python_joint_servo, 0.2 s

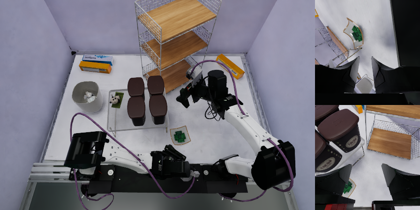R joints 18 72 52 -9 -28 -14, 328 -122 209, 59 69 -42, 76 -65 0, 91. L joints -94 100 59 -21 -36 37, 93 -55 72, 55 -38 -74, -63 38 -67, 32. Camera -156 -10 940, 49 2 -87, 0 -100 -2
right.servo_j([0.321, 1.253, 0.909, -0.162, -0.486, -0.242])
right.gripper.move(0.091)
left.servo_j([-1.638, 1.749, 1.025, -0.364, -0.626, 0.645])
left.gripper.move(0.032)

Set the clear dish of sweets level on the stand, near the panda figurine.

left.servo_j([-1.630, 1.769, 1.054, -0.357, -0.631, 0.672])
